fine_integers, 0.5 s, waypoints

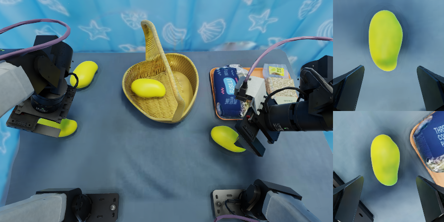R 183 -216 103, 25 49 -84, 81 -58 -10, 86. L 236 297 95, 5 58 -81, 99 -15 -4, 86. Camera 50 1 558, 39 -2 -92, -3 -100 1
18302,-21593,10316,-24432,-12036,-6530,8633,23622,29714,9451,-20074,-17125,-6115,8605

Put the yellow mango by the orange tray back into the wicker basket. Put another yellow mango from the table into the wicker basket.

17250,-21619,9591,-24420,-13812,-6291,8668,22940,31504,9390,-19565,-17026,-6945,8668
